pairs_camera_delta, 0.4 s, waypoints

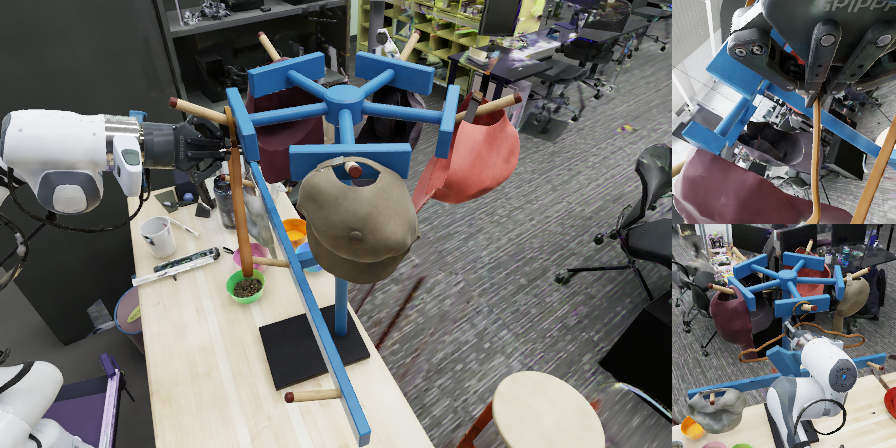R -183 -137 758, 86 -4 52, -6 98 18, 6. Camera 1039, 0 -75 -67

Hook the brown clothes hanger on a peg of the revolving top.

position x=-3 y=-23 z=+22 rotation rx=+0.7 ry=+7.1 rz=+6.6 grip=-6
